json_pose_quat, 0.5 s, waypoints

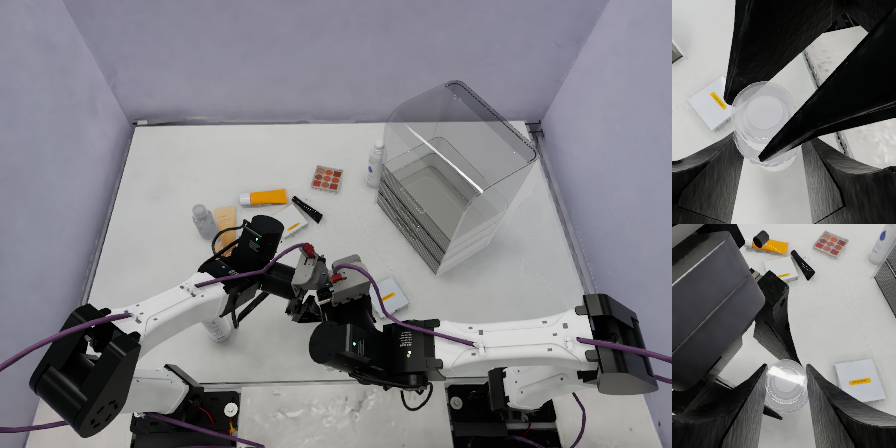R 161 15 202, 90 30 -32, 32 -95 0, 31. L 157 11 145, -25 -93 -26, -97 26 1, 45. Camera -154 24 951, 52 -2 -85, -2 -100 1
{"right": {"position": [0.161, 0.015, 0.202], "rotation": [0.093, -0.802, -0.133, -0.575], "gripper": 0.031}, "left": {"position": [0.157, 0.011, 0.145], "rotation": [0.484, 0.486, -0.629, 0.365], "gripper": 0.045}}

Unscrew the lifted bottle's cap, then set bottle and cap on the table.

{"right": {"position": [0.160, 0.013, 0.202], "rotation": [0.128, -0.790, -0.188, -0.569], "gripper": 0.000}, "left": {"gripper": 0.000}}
